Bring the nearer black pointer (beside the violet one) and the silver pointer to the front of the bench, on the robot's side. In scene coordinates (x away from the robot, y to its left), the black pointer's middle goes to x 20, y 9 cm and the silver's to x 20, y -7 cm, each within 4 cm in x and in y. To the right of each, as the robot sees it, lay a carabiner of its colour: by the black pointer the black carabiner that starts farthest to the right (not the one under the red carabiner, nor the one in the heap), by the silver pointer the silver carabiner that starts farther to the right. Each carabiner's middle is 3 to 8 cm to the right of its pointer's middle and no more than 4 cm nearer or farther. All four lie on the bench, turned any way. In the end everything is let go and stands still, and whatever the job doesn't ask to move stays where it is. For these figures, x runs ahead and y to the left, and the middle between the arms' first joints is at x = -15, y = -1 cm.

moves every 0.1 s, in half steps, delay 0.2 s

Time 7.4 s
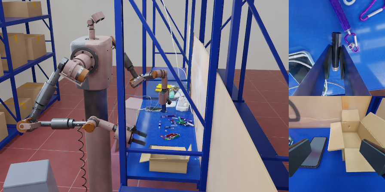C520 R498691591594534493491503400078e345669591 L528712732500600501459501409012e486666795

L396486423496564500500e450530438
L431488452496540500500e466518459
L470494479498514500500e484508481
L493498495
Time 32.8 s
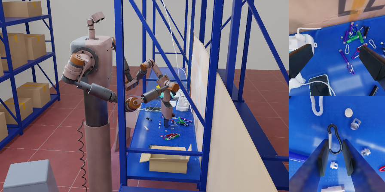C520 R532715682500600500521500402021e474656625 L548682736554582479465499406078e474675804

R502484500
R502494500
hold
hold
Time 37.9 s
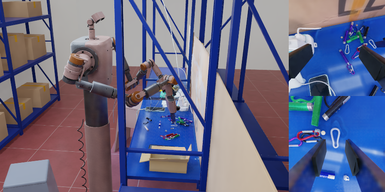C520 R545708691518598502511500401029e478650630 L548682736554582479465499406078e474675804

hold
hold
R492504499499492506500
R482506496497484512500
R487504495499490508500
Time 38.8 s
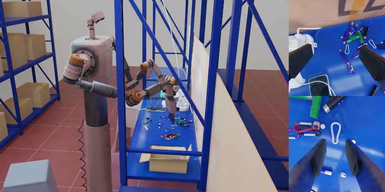C520 R542709690510599502522500402029e478649630 L548682736554582479465499406078e474675804

R500512498
R502514500
R500508500
hold
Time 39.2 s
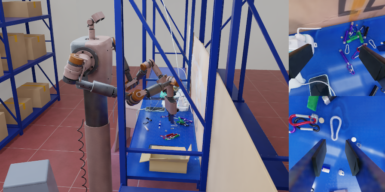C520 R541711690507600502524500403029e479648631 L548682736554582479465499406078e474675804

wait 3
R500514502
R500526502
R500526500
R500520500
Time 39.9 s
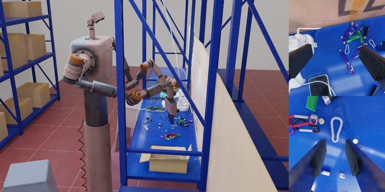C520 R541713690507600502524500403029e478648631 L548682736554582479465499406078e474675804

R500516500
R500514500
R500510500
R500508500
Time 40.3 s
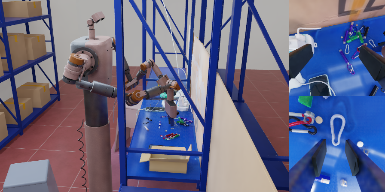C520 R541717690507600502524500403029e477649632 L548682736554582479465499406078e474675804

R502504500500502500495
R500500500500502500495
R500500500500500500494
R500500500500500500494
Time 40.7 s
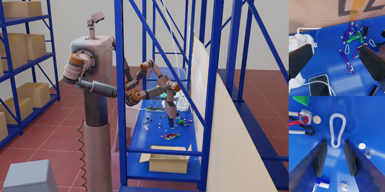C520 R541718690507600502524500403026e477649632 L548682736554582479465499406078e474675804

R502500500500500498494
R500500500500500500494
R500500500500500500494
R500500500500500500494
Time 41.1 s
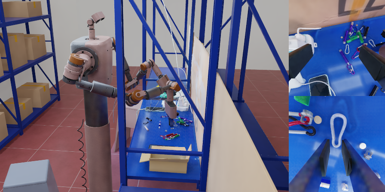C520 R541718691507600502524500403016e477649632 L548682736554582479465499406078e474675804

R500500500500500500495
R500500500500500500495
R500500500500500500495
R500500500500500500495
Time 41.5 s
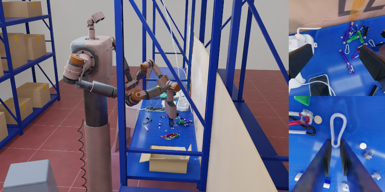C520 R541718691507600502524500403013e477649632 L548682736554582479465499406078e474675804

R500488500500500500507
R500478500
R500476500
R502474500
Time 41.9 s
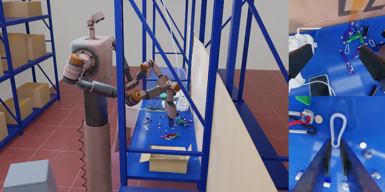C520 R541718691507600502524500403013e477649632 L548682736554582479465499406078e474675804

R502472500
R502472500
R500484500
R500494500
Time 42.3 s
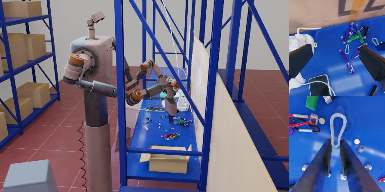C520 R541712690507600501524500403013e479648631 L548682736554582479465499406078e474675804

hold
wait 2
R498500498e500504496
R489500495502494500500e495512486
R475500488502488502500e490526475
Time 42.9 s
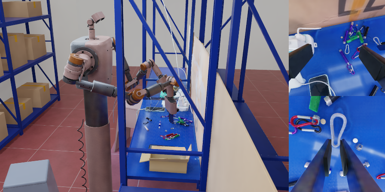C520 R541711690507600502524500403013e479648630 L548682736554582479465499406078e474675804

R462500479502486502500e485536463
R451500472504482502500e477546452
R440500463504478502500e471554444
R429500454504478502500e464556439
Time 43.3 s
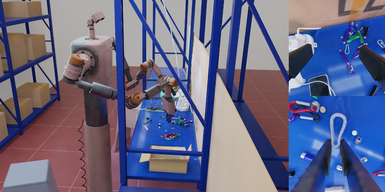C520 R536710688507600504533502405013e477653625 L548682736554582479465499406078e474675804

R421500447502476500500e458558434
R414500440500474498500e452556432
R408500436500474498500e446554435
R408500436500476498500e444548437
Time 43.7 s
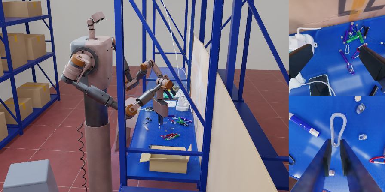C520 R520709678505600507549503413013e469664613 L548682736554582479465499406078e474675804

R410500438498478498500e446540443
R416500444496480498500e451534450
R429500452496484498500e458526458
R446500463498488498500e467518469
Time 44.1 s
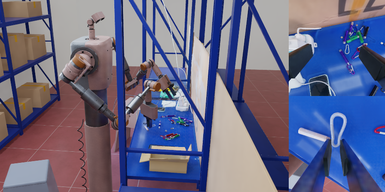C520 R502709665505600506564501423013e459673601 L548682736554582479465499406078e474675804

R468500477498492498500e478512482
R487500491e491504493
hold
hold
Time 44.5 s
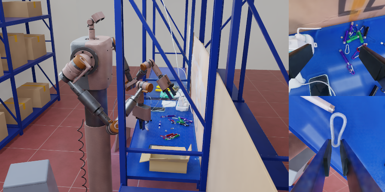C520 R492709659506600505570500429013e453677595 L548682736554582479465499406078e474675804

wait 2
R500510498
R498520498
R498526498
R500526498
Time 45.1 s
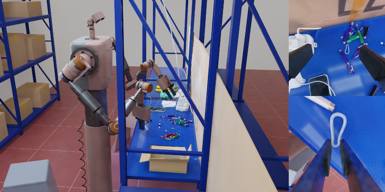C520 R492711659506600505570500429013e452677594 L548682736554582479465499406078e474675804

R500526498
R498526498
R498520498
R500514498
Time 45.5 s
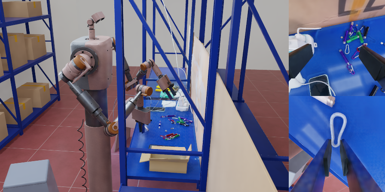C520 R492716658506600505570500429013e450679593 L548682736554582479465499406078e474675804

R500508500500500502516
R500502500500500502516
hold
hold
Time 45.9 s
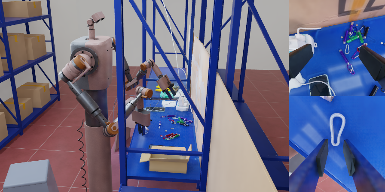C520 R492718658505600505570500429026e449679592 L548682736554582479465499406078e474675804

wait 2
R500486500
R500472500
R500464500500500498517
R500462502502500498517
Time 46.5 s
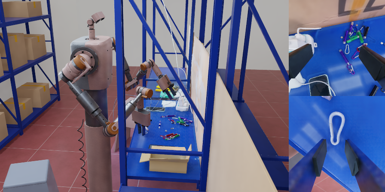C520 R491716658505600504570500429028e449679593 L548682736554582479465499406078e474675804

R500462502502500500520
R502464502500500500516
R502464502500500500520
R502462500500500500517
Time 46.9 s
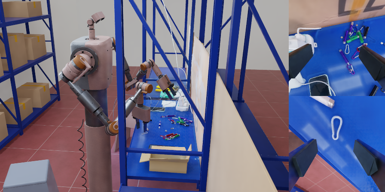C520 R491709658505600505570500429059e452677594 L548682736554582479465499406078e474675804

R502476500
R500492502
hold
hold
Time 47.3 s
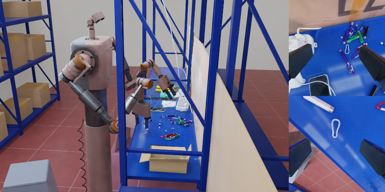C520 R492703658505600505570500429078e455675596 L548682736554582479465499406078e474675804

hold
hold
hold
hold
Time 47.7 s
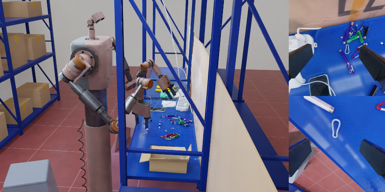C520 R492703658505600505570500429078e455675596 L548682736554582479465499406078e474675804

hold
hold
hold
hold
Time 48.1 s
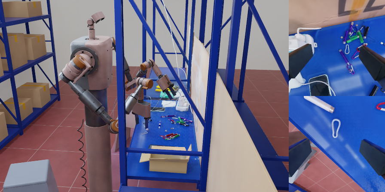C520 R492703658505600505570500429078e455675596 L548682736554582479465499406078e474675804

hold
hold
hold
hold
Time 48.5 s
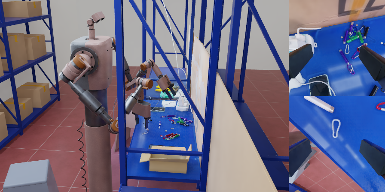C520 R492703658505600505570500429078e455675596 L548682736554582479465499406078e474675804

done
